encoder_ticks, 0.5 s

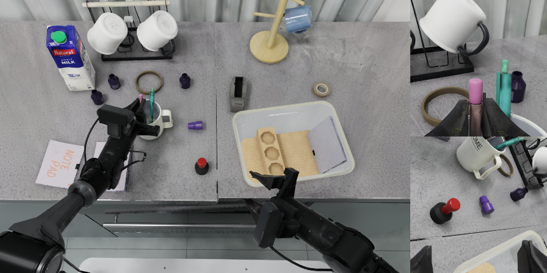R joints 45 47 -42 -1 25 -43, 198 -92 191, 62 63 -47, 72 -23 65, 56. L joints -19 90 -43 0 -35 -4, 441 179 120, 95 -25 -19, -25 -97 0, 7. Camera -3 8 849, 44 0 -90, 1 -100 1
2556,2587,1566,2036,2329,1557,56,1836,3077,1563,2042,1649,2006,7

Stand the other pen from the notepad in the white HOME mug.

2556,2587,1566,2036,2329,1557,56,1836,3075,1560,2042,1649,2006,24
